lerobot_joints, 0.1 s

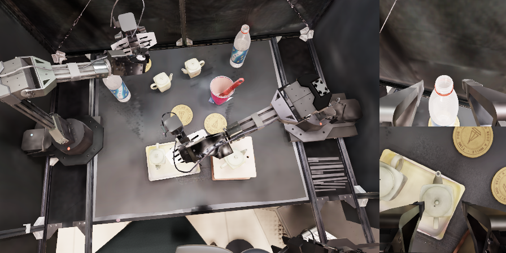R joints 18 34 -20 -22 77 84, -88 40 111, 31 13 -94, 49 -87 4, 52. L joints 22 4 24 73 73 -115, 332 203 238, 89 25 -38, 26 -97 -3, 52. Camera -273 28 933, 30 -2 -95, -10 -100 -1
{"right_j1.pos": 18.0, "right_j2.pos": 33.6, "right_j3.pos": -20.2, "right_j4.pos": -21.5, "right_j5.pos": 76.6, "right_j6.pos": 84.0, "right_grip.pos": 98, "left_j1.pos": 21.6, "left_j2.pos": 4.3, "left_j3.pos": 24.2, "left_j4.pos": 73.4, "left_j5.pos": 73.1, "left_j6.pos": -114.7, "left_grip.pos": 99}

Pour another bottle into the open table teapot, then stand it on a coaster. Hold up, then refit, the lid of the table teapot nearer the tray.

{"right_j1.pos": 16.9, "right_j2.pos": 28.7, "right_j3.pos": -19.8, "right_j4.pos": -23.7, "right_j5.pos": 81.0, "right_j6.pos": 84.9, "right_grip.pos": 100, "left_j1.pos": 19.4, "left_j2.pos": 2.8, "left_j3.pos": 20.7, "left_j4.pos": 67.0, "left_j5.pos": 75.0, "left_j6.pos": -107.3, "left_grip.pos": 100}
